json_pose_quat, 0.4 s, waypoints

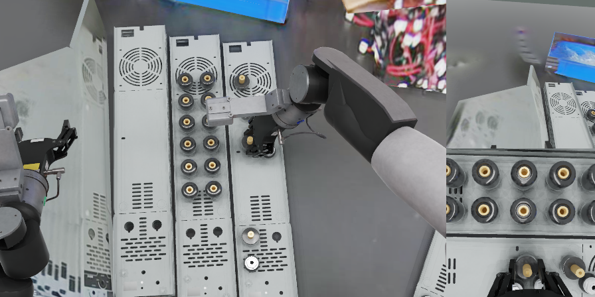R 508 32 26, -5 34 -94, 99 13 0, 31. L 438 376 205, 79 15 -59, 20 -98 1, 70. Camera 114 60 1097, 33 2 -94, 7 -100 0
{"right": {"position": [0.508, 0.032, 0.026], "rotation": [0.134, -0.650, -0.739, -0.115], "gripper": 0.031}, "left": {"position": [0.438, 0.376, 0.205], "rotation": [0.039, -0.887, -0.090, -0.451], "gripper": 0.070}}

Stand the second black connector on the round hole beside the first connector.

{"right": {"position": [0.489, 0.025, 0.057], "rotation": [0.130, -0.657, -0.734, -0.116], "gripper": 0.020}, "left": {"rotation": [0.038, -0.887, -0.090, -0.451]}}
